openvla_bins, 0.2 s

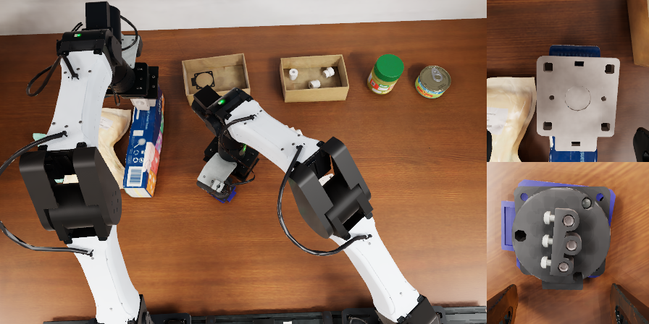R -30 25 943, -6 51 86, -86 -46 21, 60. L -238 -155 879, 1 10 100, 100 1 -1, 89. Camera 900, -1 -36 -93

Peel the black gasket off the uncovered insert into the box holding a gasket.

128 128 128 128 128 128 156 129 126 126 128 128 128 236
